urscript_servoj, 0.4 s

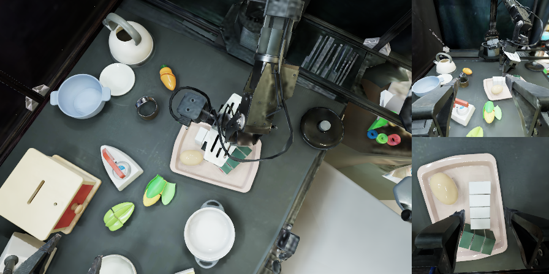R joints 17 6 24 -19 66 113, -45 -131 80, 32 0 -95, 7 -100 2, 55. L joints 8 -52 74 5 -21 -4, 37 178 260, 10 -99 -2, -99 -10 1, 68. Camera -101 10 698, 11 -20 -97, -87 -49 0
servoj([0.2961, 0.1118, 0.4164, -0.3353, 1.1450, 1.9738]) # right
rq_move(51) # right
servoj([0.1383, -0.9136, 1.2974, 0.0813, -0.3642, -0.0774]) # left
rq_move(0) # left

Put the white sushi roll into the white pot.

servoj([0.3044, 0.1975, 0.4518, -0.3566, 1.0273, 2.0303]) # right
rq_move(57) # right
